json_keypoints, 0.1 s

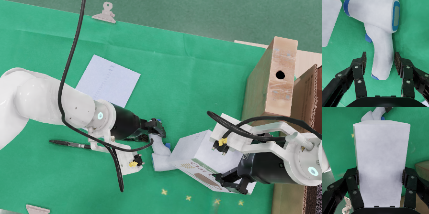R 406 -173 207, 5 33 -94, 95 -30 -5, 62. L 467 -10 35, 13 -43 -89, -32 83 -45, 48. Camera 283 -66 895, 29 6 -95, 21 -98 0
{"right": {"points": [399.5, -212.8, 319.8, 366.7, -161.0, 208.9, 444.6, -185.2, 204.6]}, "left": {"points": [451.3, 41.9, 142.6, 455.5, 18.5, 20.1, 477.6, -38.5, 50.9]}}

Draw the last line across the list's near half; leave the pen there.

{"right": {"points": [419.5, -190.1, 320.7, 407.6, -151.9, 205.7, 442.6, -174.5, 202.2]}, "left": {"points": [443.0, 76.5, 173.6, 442.5, 50.9, 51.5, 473.4, -2.5, 81.8]}}
